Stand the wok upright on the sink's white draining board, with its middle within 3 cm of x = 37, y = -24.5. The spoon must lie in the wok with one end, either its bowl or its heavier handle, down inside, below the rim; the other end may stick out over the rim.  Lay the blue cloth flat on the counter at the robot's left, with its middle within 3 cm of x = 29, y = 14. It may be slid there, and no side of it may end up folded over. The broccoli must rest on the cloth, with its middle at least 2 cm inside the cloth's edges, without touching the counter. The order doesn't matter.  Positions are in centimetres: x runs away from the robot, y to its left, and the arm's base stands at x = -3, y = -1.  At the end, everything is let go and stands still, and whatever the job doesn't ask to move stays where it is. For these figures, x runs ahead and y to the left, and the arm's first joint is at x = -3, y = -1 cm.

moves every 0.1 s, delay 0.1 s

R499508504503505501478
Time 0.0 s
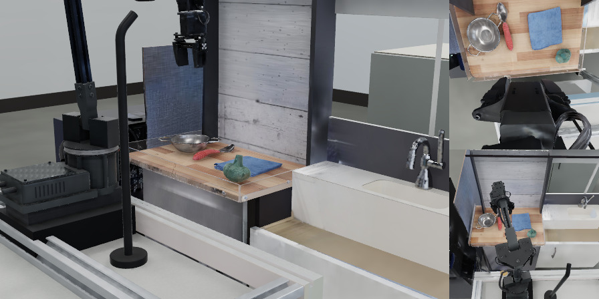C515 R486537572506600498439505579050

R497516508505509502478
R495523511506512503489
R494529513507514504500
R494532513507515505500
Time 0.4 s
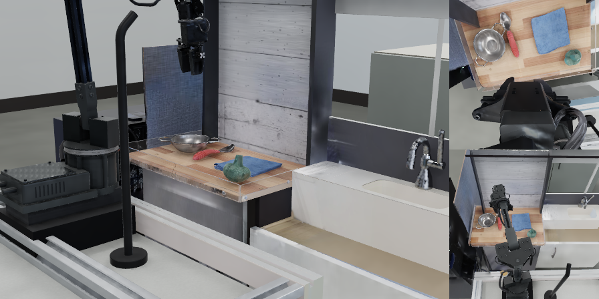C515 R487542576506600507450496587029

R494531512507515504500
R494530513506515504500
R493530513507515505500
R492531513507514505500
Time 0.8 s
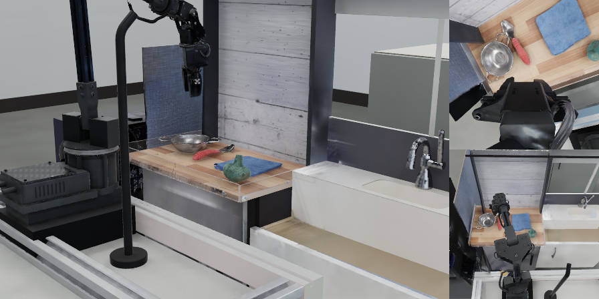C515 R487555583504598521476481595029

R492532512506514505500
R492531513507514504500
R492530512506513504500
R492520507502507504500
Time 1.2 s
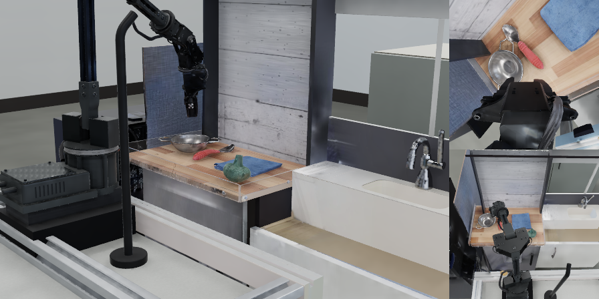C515 R486565588505595531495469595029

R493517505501505503500
R495516508504507502500
R493518506503506503500
R493513504501504502500
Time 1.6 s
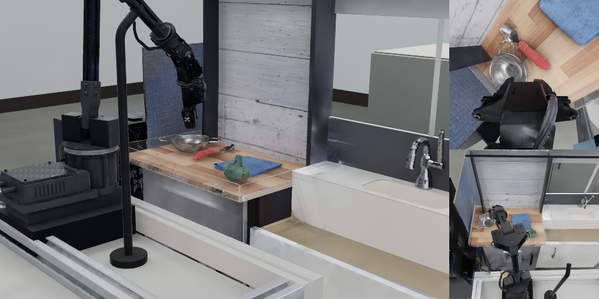C515 R485573591506593536507463593029

R494510503
R495509503
R495510503
R496509503
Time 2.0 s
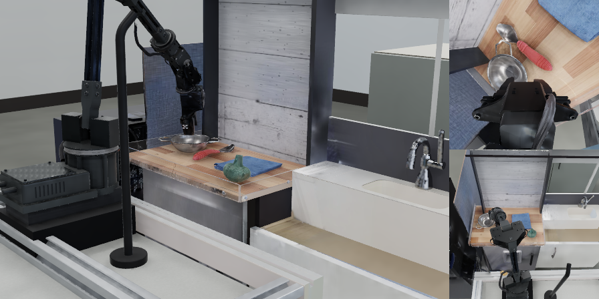C515 R485576592506593536509463593029

R495509504
R496508504
R495505503
R496503502
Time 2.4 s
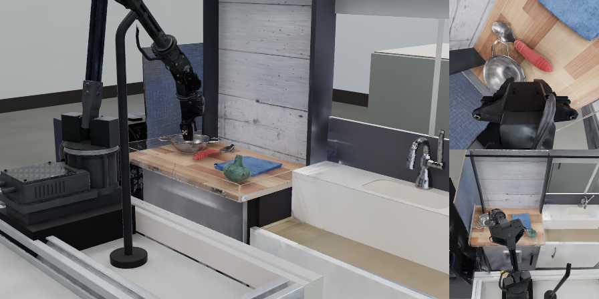C515 R485579592506593535510464593029

R496501502
R496501501
R496500502
R496501502
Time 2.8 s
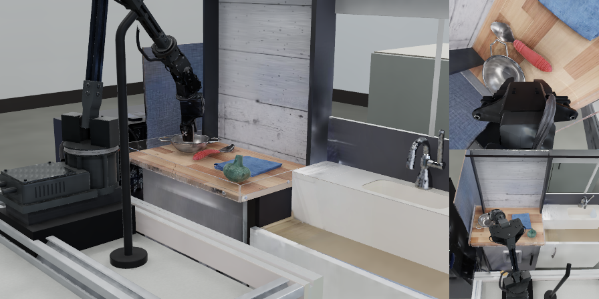C515 R484579592506593535510464593029

R497501500
hold
hold
hold
